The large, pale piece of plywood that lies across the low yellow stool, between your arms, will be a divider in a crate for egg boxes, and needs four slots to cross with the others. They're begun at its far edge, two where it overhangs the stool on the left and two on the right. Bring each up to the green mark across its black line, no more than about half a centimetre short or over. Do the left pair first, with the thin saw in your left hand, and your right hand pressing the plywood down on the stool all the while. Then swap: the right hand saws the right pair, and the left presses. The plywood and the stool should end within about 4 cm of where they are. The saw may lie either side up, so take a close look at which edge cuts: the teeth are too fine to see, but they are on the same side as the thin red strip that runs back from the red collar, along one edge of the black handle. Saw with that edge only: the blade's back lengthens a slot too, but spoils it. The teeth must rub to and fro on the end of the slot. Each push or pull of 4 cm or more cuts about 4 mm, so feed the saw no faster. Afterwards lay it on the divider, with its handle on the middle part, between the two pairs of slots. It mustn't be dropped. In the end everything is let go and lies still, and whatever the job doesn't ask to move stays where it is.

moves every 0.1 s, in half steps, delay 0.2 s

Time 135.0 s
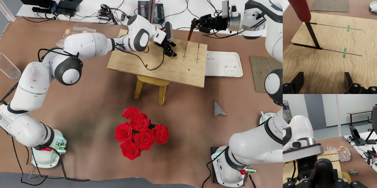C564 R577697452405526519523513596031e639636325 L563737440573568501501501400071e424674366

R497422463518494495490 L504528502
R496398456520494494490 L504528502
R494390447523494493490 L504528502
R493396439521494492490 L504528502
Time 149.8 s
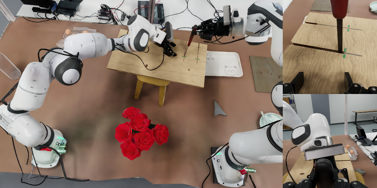C564 R575694437406529516519508598031e638631314 L563737440573568501501501400071e424674366

R495520520492506507490 L504528502
R494514517493506506490 L504528502
R493510515495504506490 L504528502
R495502520495504506490 L504528502
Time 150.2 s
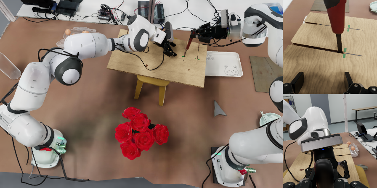C564 R576699438405529515519511598031e638632317 L563737440573568501501501400071e424674366

R495498524498504505490 L504528502
R497494530498504505490 L504528502
R498490534498504505490 L504528502
R499490535498504505490 L504528502
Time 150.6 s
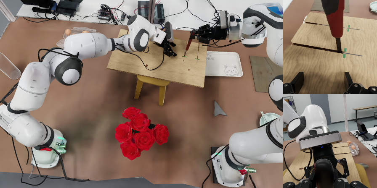C564 R576700439405529515519512597031e639633319 L563737440573568501501501400071e424674366

R499490535498504505490 L504528502
R498492528498504505490 L504528502
R497492521496504505490 L504528502
R495490515496504505490 L504528502
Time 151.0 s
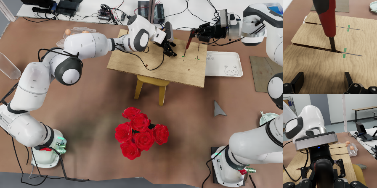C564 R576700442405528515519511597031e639634321 L563737440573568501501501400071e424674366

R496490514496504505490 L504528502
R496488514496504505490 L504528502
R496490514496504505490 L504528502
R495490511496504505490 L504528502
R493492510497504503490 L504528502
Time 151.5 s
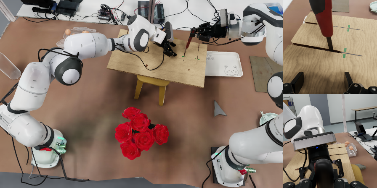C564 R577700443405528516520511597031e639634322 L563737440573568501501501400071e424674366

R492494507 L504528502
R494496504 L504528502
R494496504 L504528502
R495496502 L504528502
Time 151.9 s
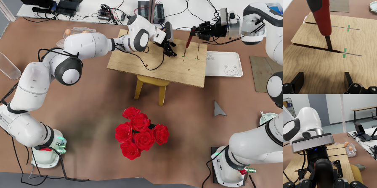C564 R577699444405528516520513597031e639634322 L563737440573568501501501400071e424674366

R496498500 L504528502
L504528502
L504528502
L504528502
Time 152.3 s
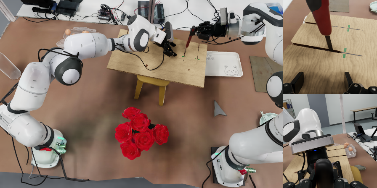C564 R576699444405527517521513597031e639634322 L563737440573568501501501400071e424674366

L504528502
R498500486 L504528502
R495500472 L504528502
R495500467 L504528502
R493500462 L504528502
R495470458507500499490 L504528502
R497440454512500497490 L504528502
R497412453518500495490 L504528502
